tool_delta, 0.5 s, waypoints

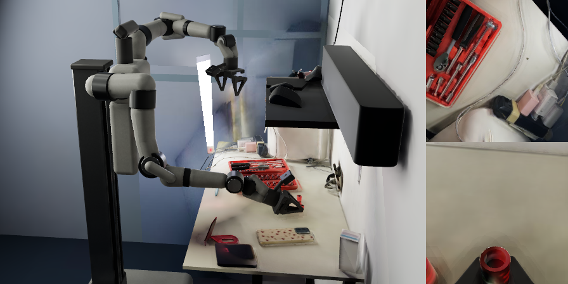R 297 799 1528, 92 40 4, 5 0 -100, 15. L 66 486 1930, -2 100 1, -62 -2 78, 89. Camera 825, 0 34 94, 100 0 0

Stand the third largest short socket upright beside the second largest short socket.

R489502503499500500485 L500500500
